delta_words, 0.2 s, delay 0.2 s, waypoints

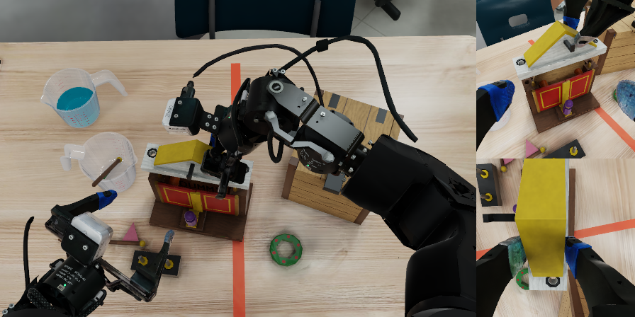R -38 677 316, -39 92 7, 19 0 98, 32. L -129 643 220, 53 26 80, 83 3 -56, 92. Camera 865, 0 90 43, 100 0 0

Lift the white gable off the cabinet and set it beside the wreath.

R left 2 up 3 near 1 tipaway 0 close 32
